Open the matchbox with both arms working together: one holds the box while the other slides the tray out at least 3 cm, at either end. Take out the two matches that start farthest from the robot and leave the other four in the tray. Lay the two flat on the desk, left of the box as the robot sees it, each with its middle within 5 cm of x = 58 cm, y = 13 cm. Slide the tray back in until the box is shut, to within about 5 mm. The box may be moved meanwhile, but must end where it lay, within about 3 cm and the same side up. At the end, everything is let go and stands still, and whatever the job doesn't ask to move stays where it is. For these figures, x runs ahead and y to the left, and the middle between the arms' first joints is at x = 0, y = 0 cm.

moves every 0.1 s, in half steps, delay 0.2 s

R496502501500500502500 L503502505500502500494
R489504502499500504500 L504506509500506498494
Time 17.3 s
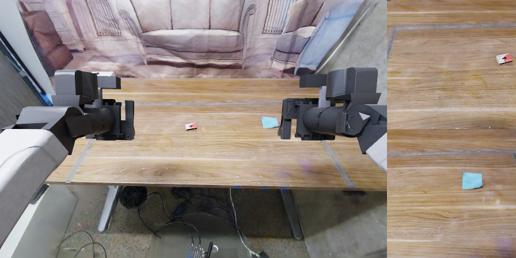C547 R568600339501566575600501497074 L444600341502566575600502496073

R477510506496498511500 L511514518502512498500
R462516507493498517500 L517524530503520496500
R443524511489498524500 L522540543505528495500
R426534514486496532500 L527558552503536494500
R413542516482496539500 L536570558503544494500
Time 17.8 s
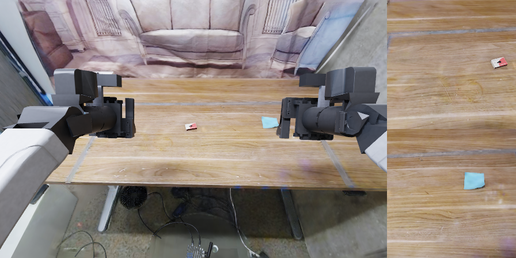C547 R565601339498567574600506497074 L446600345508563578599500490067

R407542517481496545500 L540568565505550493500
R426532514485498538500 L533550549507542493500
R424530514484496540500 L533546549509542494500
R418530515484496542500 L537548550512546492500
R428526513485496536500 L532544543507540493500
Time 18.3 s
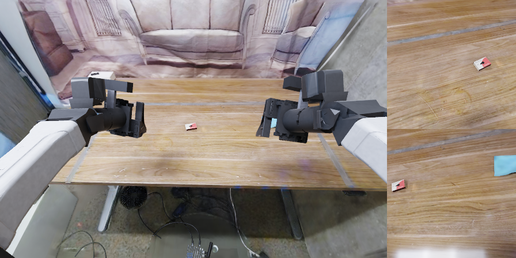C547 R552607342483571568597526497074 L451610355528560575594496467067

R420530513485496538500 L532554545505542493500
R414532514482496541500 L536550548509546494500
R427528510485496536500 L531534543509538494500
R421538509482496539500 L531532549514542492500
R417540508480496543500 L534528555516546491500
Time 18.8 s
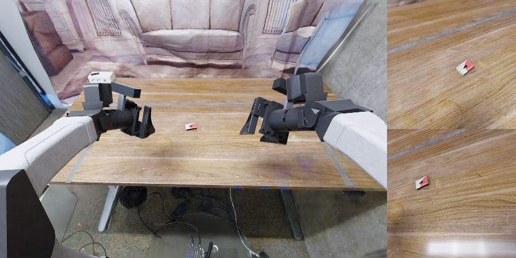C547 R539611346466570562589546497074 L457620364549556567583493445067

R428540504481496535500 L527522550516538493500
R422548503478494539500 L529532548514540492500
R416548502476494542500 L532538545512544492500
R429540501481496535500 L527530542512538492500
R422544501479496537500 L527538542510540492500
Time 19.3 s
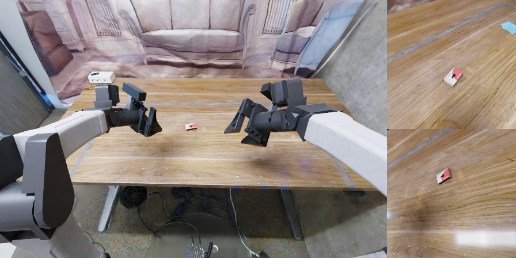C547 R527615349450565557577564494074 L463625374566549557568494427067

R418542505478496541500 L531544541510544492500
R430536505481496535500 L526538534507536493500
R424542502479494537500 L525550527503536493500
R420542501478494541500 L529558520500538492500
R433536501481494533500 L525550519497532493500
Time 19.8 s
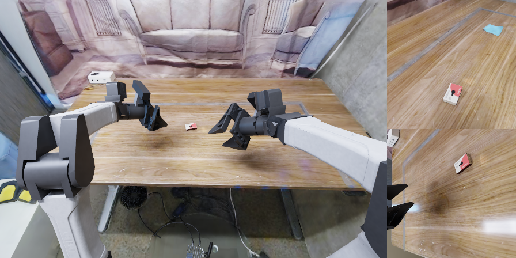C547 R514620351437559551563577489074 L467630385579542545551499414067

R433544497481494533500 L524556513495528493500
R439544498482496531500 L522554500493524495500
R447540498485496526500 L518548501495522495500
R454544495486496522500 L515546499493518495500
R463542493486496518500 L516544493491514494500
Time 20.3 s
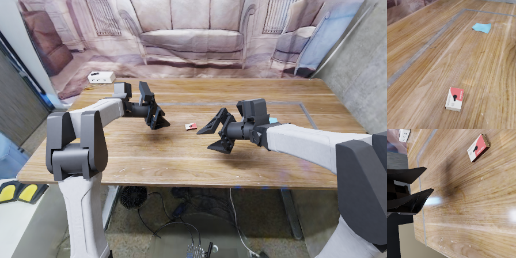C547 R502626354426549546547587484074 L470636393586538535537502407067

R467540492489496516500 L514542490491510494500
R474540489487496514500 L512538488491508496500
R478540486488496510500 L510534490491508496500
R483540484488496508500 L510530492493506497500
R485542483489496506500 L510530490493506497500
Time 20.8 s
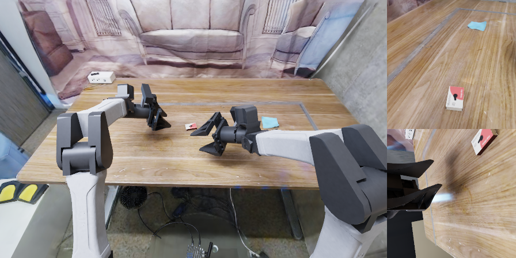C547 R498629355421543544539590483074 L470640394588537531533501406067

R487544481489496504500 L509532487490504498500
R490546480487496502500 L509532487490504498500
R492546480487496502500 L509532487490504498500
R492542480487496502500 L509530487490504498500
R492540478488496500500 L509528487490504498500
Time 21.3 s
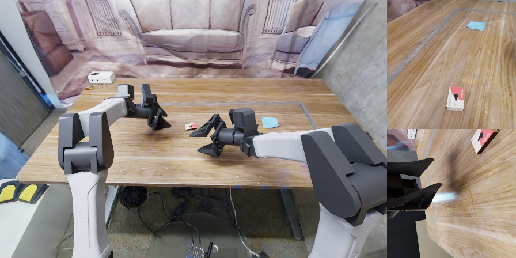C547 R496631356420541545537591483074 L471640395588537530532502405067

R494536478488498500500 L509528487490504498500
R494536478488498500500 L509526487492502498500
R494536478488498500500 L508518489494502497500
R494534478488496500500 L505506495
R496530481490496500500 L501506494
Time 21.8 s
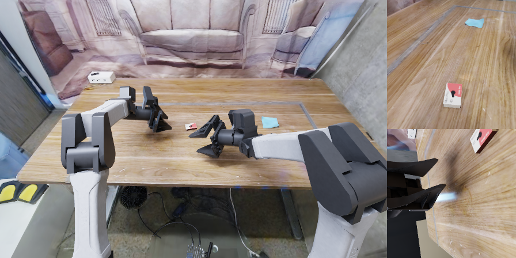C547 R496632356420540544537591483074 L471643394588538528531499405067

R498520487492498498500 L499506496
R499508494 L498506498
hold
L497498504
L497498504
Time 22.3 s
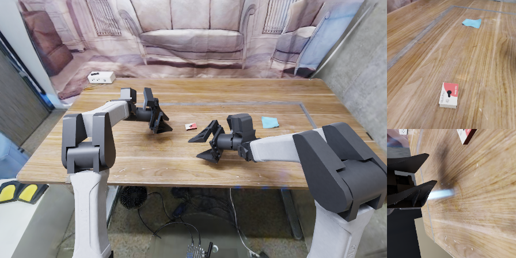C547 R496636353420543541537590479074 L472644393589537527530497405067

hold
hold
hold
hold
R500502500 L506502501
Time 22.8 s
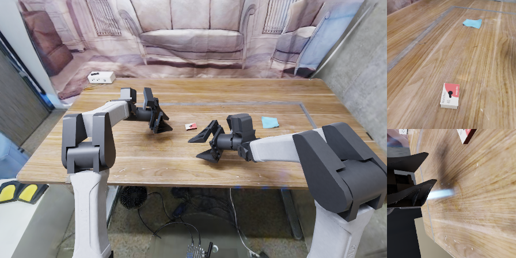C547 R495636353420543541537590479074 L472644393589537527530498405067

R500506500498500500500 L509504504498502502500
R500518498496500499500 L523512508498504502500
R503530496492500498500 L538518515500508502500
R503544494490500498500 L555526519500510502500
R503548494489500496500 L561526520500512502500
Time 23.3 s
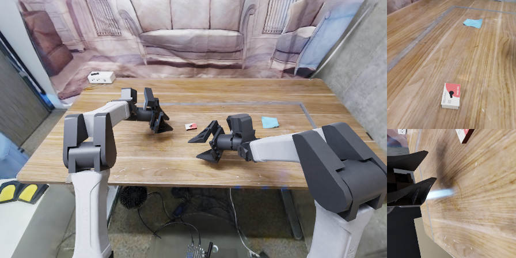C547 R496638353420544541538590478074 L474645394589537527529498404067

R503540494491500496500 L550518518498510502500
R503538494491500496500 L538514515498506502500
R503536494492500498500 L526510511498504502500
R503536496492500498500 L522508510
R503530496494500499500 L515506509498502502500
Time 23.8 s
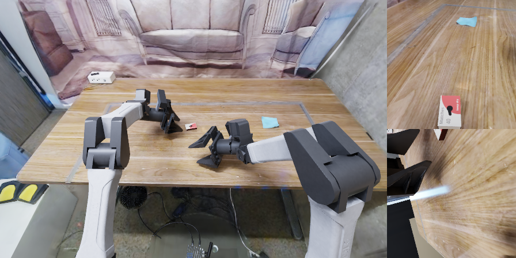C547 R496645352421548538539587472074 L484650398591536520522499403067

R502522498496500499500 L515504505
R502518498496500499500 L514502503
R502524498 L514502503
R502530498494500497500 L512502502498502502500
R503532496494500497500 L509502504
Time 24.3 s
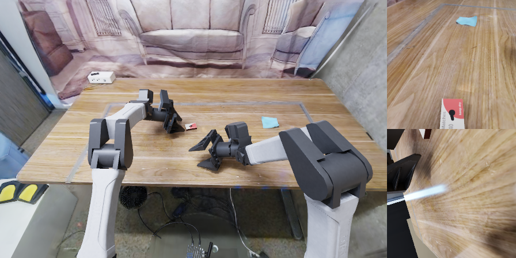C547 R496648351421549536540586470074 L486652399591536519521499402067

R503536496493502497500 L507500503
R503536496493502497500 L506500501
R503536496493502495500 L504498499
R505536497493502495500 L504498499
R505536497493502493500 L504498499
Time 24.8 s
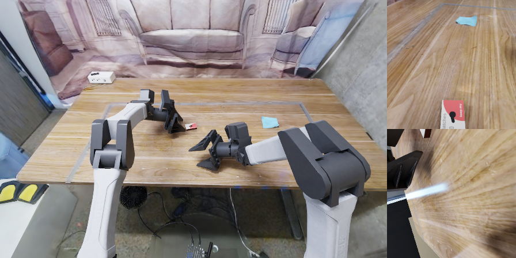C547 R496648351420548536539587470074 L486652399591536519521498402067

R505536497493502493500
R503536496493502493500
R505534497493502493500 L498504502
R503534496493502493500 L498504502
R503534496493504493500 L497502504
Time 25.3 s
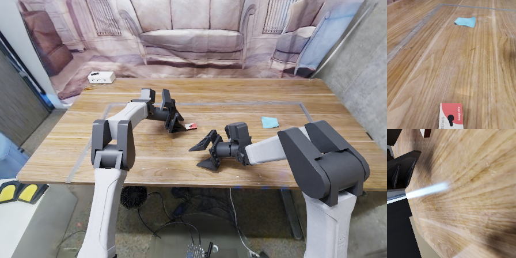C547 R496648351419548535538587469074 L487651399591537518520497402067

R505536497493504493500 L497500504
R505534495493504493500 L497500504
R503534494493504493500
R503536494493504493500
R503536494493504493500 L502502502
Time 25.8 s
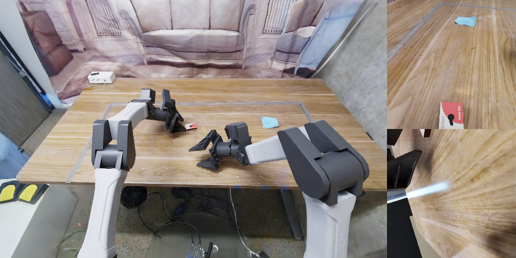C547 R496648352419548535538587469074 L487652399591537518520497402067

R503534494494502491500 L504504503
R503534494496502491500 L510508502
R503534494496502491500 L518512503
R505536495496502491500 L524518505
R503534494495502493500 L526522505
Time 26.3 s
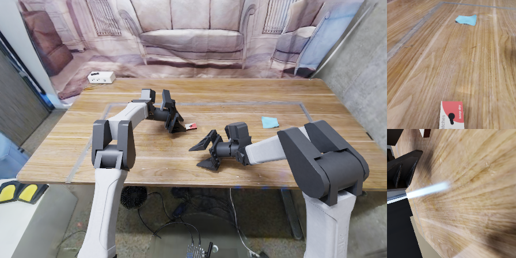C547 R496648352419548535538587469074 L488652399591537518520498402067

R503534494495502493500 L520522504
R503534494495502493500 L512522502
R503534494496502491500 L507520503
R503534494496502491500 L506518503
R503534494494502491500 L506520501
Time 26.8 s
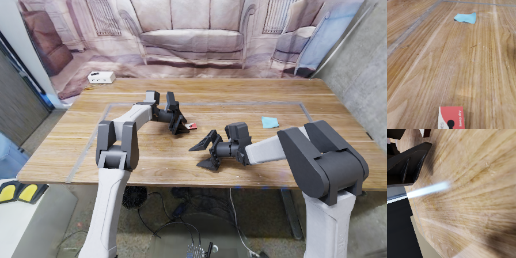C547 R496648352419547535538587469073 L491655400591538518520499402067

R503534494496502491500 L506522499
R503534494496502491500 L507522497
R503534494494502491500 L505522495
R503534494496502491500 L505522493
R503534494496502491500 L505520493
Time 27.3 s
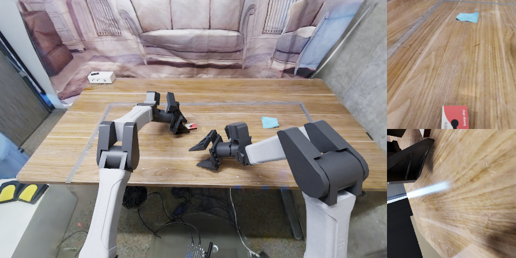C547 R496648352419547535538587469074 L491656401591537519520500402067

R503534494494502491500 L505520493
R503534494496502491500 L505522493
R503534494496502491500 L503520493
R503534494496502491500 L503520493
R503534494496502491500 L503520493
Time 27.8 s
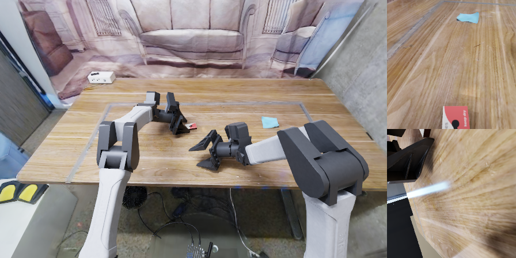C547 R496648352419547535538587469073 L491656401591536519520500402067

R503534494496502491500 L503520493
R503534494494502491500 L503520493495500503500
R503534494494502491500 L503520493495500503500
R503534494496502491500 L503520493495500503500
R503534494496502491500 L503520493495500503500
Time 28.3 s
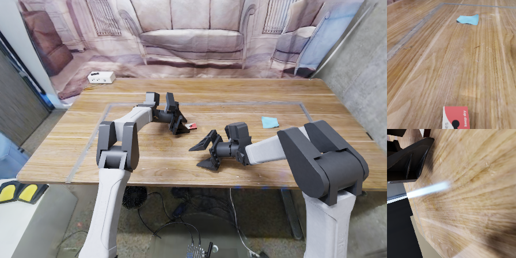C547 R496648352419547535538587469073 L491656401592535519520500402067

R503534494496502491500 L503520493495500503500
R503534494496502491500 L503518493495500503500
R503534494496502491500 L503518493495500503500
R502510498501502494500 L503504493495500503500
R502488502505502495500 L503490493495500503500
R502488502505504495500 L503490493495500503500
R502490502505504495500 L503492493495500503500
R502490502505502495500 L503490493495500503495
R502490502505502495500 L503492493495500503495
R502490502505502495500 L503492493495500503495
R502490502505502495500 L502492492495500503495
R502492502505502497500 L502490492495500503495
R502492502 L502492492495500503495
R504492503 L501492494496500501495
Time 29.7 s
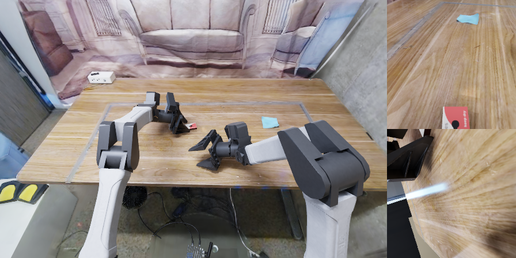C547 R496648352420549536539587469073 L491656401591536519520500402053

R504492503 L501492494496500501495
R504492501 L501492494496500499495
R502492502 L501492494496500497495
R502492502 L501492496498500498495
R502492502 L501492496498500498495
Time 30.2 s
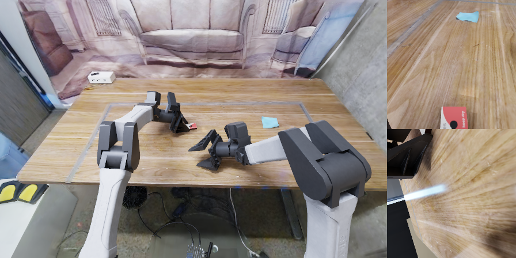C547 R496648352421550536540586470073 L492656401591538519520499402045

R502492502 L501492496498500498495
R502492502 L500494502500500498495
R499494504 L500494500500500498495
R500494502 L500494500500500498495
R500494502 L500494502500500498495
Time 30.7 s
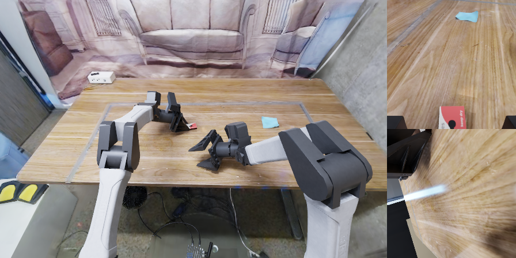C547 R496648351421550536540586470073 L492656400591538518520498402035

R498494502 L500494502500500498495
R498494502 L500494502500500498495
R498494502 L500494502502500498495
R498494502 L500494502502500498508
R498494502 L500494502
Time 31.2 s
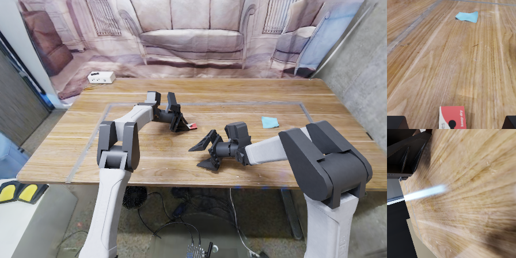C547 R496648351421550536540586470073 L492656400591538518521497402032

R498496502 L500494502
R498496500 L500494502
L500494502
L500494502
L500494502
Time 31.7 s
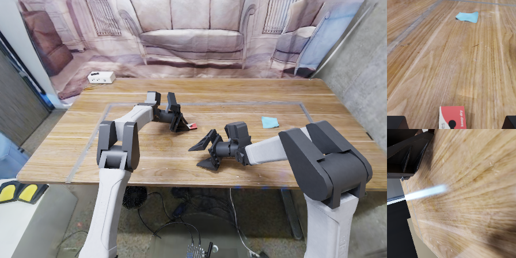C547 R496648352421549537540587471073 L492656400591538518521497402032

L500494502
L500494502
L500494502
L500494502
L500494502
L499494504
L500496500
L500496498500500500500
L501488496
L500480498
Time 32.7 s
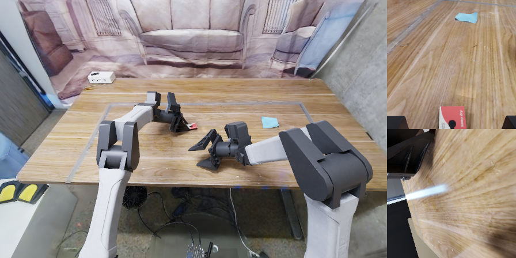C547 R495647351421549536540587471074 L492656399591538518521497402032

L499470494
L500458492
L497450483506504503500
L496442479507508503500
L493446462511516506500
